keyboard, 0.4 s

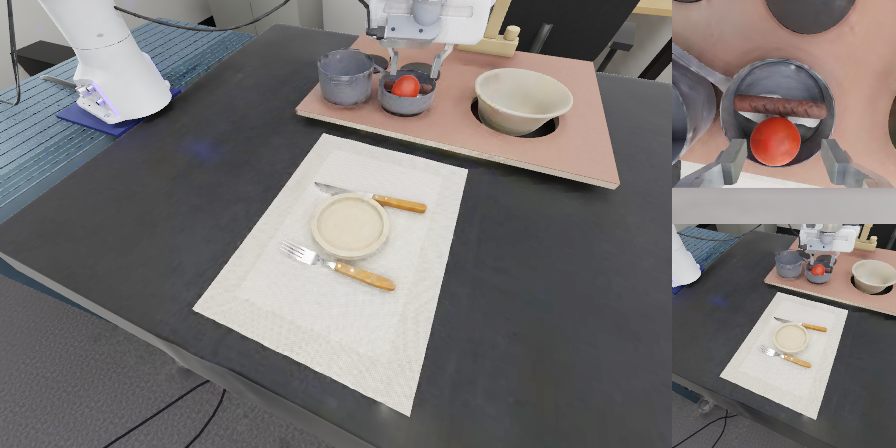R 147 267 564, -1 100 0, 98 1 -18, 66. Camera 389, -2 81 59, 100 2 0

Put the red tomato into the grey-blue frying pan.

> a21 r54 w2
